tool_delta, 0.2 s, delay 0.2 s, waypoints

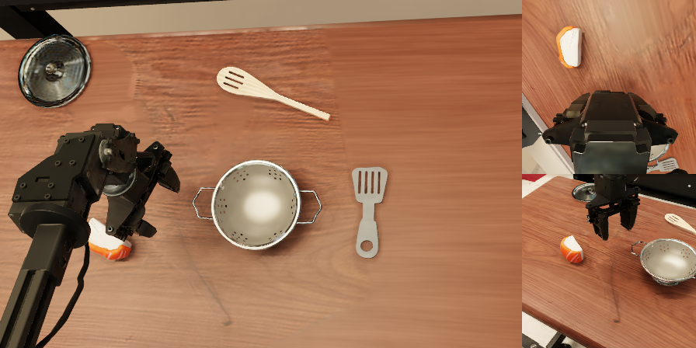R -248 649 134, 0 100 -9, 45 8 89, 43. Camera 724, -20 95 23, 98 20 0

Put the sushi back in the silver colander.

R554441517493505511501
